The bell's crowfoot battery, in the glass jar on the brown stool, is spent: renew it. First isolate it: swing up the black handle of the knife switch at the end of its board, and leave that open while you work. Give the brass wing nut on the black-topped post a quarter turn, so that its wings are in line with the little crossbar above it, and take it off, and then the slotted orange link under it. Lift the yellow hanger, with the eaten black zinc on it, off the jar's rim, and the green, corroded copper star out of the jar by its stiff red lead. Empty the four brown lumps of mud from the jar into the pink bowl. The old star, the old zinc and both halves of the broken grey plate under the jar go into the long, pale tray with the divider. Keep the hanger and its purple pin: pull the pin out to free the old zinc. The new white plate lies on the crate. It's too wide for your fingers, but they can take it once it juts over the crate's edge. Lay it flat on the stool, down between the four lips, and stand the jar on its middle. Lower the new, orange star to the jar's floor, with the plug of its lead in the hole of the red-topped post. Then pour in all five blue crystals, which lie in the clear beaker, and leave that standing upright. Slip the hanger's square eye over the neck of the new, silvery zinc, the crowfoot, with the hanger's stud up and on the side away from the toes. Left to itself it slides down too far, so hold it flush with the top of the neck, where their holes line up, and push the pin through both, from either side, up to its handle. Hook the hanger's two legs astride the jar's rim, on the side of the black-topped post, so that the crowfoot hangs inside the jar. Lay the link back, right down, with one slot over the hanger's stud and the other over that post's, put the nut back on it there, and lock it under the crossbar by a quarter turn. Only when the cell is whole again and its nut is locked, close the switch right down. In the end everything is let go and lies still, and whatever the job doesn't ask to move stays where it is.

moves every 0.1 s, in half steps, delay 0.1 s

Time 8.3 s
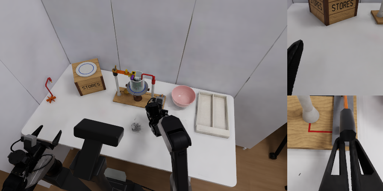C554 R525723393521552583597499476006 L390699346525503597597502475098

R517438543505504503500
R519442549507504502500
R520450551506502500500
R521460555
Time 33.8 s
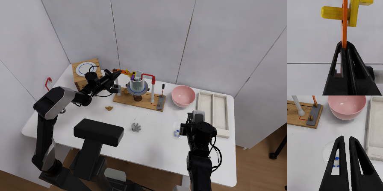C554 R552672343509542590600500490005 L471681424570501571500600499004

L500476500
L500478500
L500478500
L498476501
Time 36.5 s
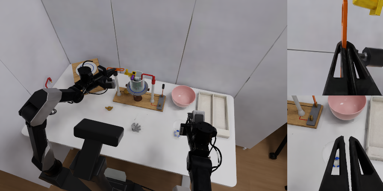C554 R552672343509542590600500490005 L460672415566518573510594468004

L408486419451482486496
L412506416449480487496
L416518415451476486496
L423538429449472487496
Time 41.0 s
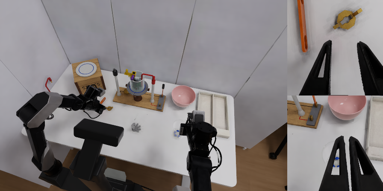C554 R552672343509542590600500490005 L443726390531584545583499445033

L575484406507518494500
L575486406507518494500
L573486406509518496500
L578484409509518494500
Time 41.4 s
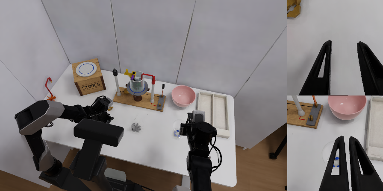C554 R552672343509542590600500490005 L457724373537581546578500437033

L581484408507518494500
L593488430505516497500
L604490448505516497500
L587498485503508497500
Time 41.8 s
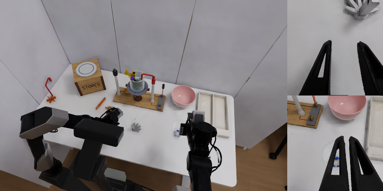C554 R552672343509542590600500490005 L476720357546577545570500429033

L565500512
L533500516
L513498509
hold
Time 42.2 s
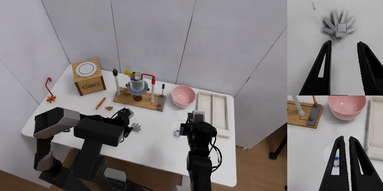C554 R552672343509542590600500490005 L484721358547576545569500428033

hold
hold
hold
hold
hold
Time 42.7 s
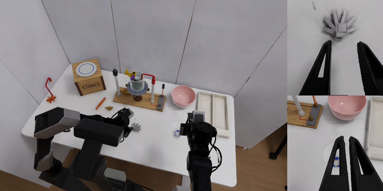C554 R552672343509542590600500490005 L484721358546576545570500428033

L509514510
L518530520
L521540525501500504500
L519544526
L515526517
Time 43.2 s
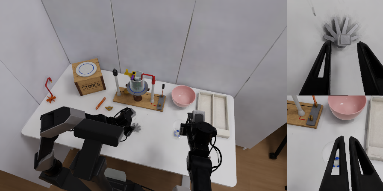C554 R552672343509542590600500490005 L488726362546577545569501428033

L506510507
L502502499500500500466
L502498499499500498466
L502498499499500498481
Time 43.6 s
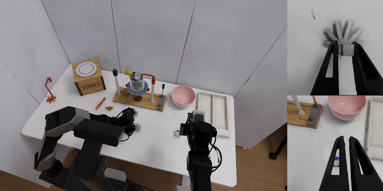C554 R552672343509542590600500490005 L488728363545577545570501428016

L500498500502500499488
L500498500502500499488
L502498499500500500488
hold
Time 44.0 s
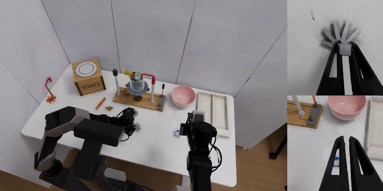C554 R552672343509542590600500490005 L488728363545577545570501428012

hold
hold
hold
L494478502
L489456505501502498490
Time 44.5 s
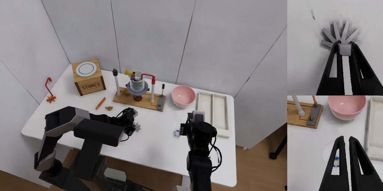C554 R552672343509542590600500490005 L488728363545577545570501428012

L455460516501508496490
L419480530499512498490
L392502539499510502490
L392504539498510501490
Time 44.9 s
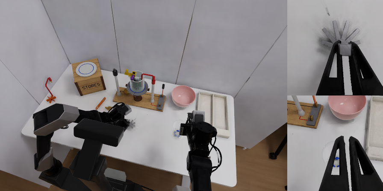C554 R552672343509542590600500490005 L476723367549577540562501422012

L396500538499512498490
L396498538499510498490
L423516529500504500490
L451530519500500500490
